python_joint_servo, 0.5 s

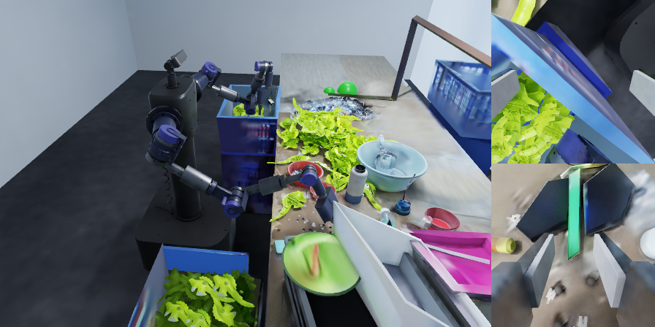R joints 149 -73 -84 -53 -5 82 19, 810 -438 46, 52 -19 -84, -34 -94 0, 31. L joints 35 59 -74 -109 -75 144 -26, 411 447 188, -7 -3 -100, -67 -74 7, 90. Camera 494 -1560 1135, -9 82 -56, 99 11 0
right.servo_j([2.598, -1.273, -1.464, -0.922, -0.089, 1.426, 0.328])
right.gripper.move(0.031)
left.servo_j([0.608, 1.024, -1.289, -1.908, -1.308, 2.519, -0.450])
left.gripper.move(0.090)

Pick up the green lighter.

right.servo_j([2.592, -1.275, -1.464, -0.903, -0.095, 1.401, 0.342])
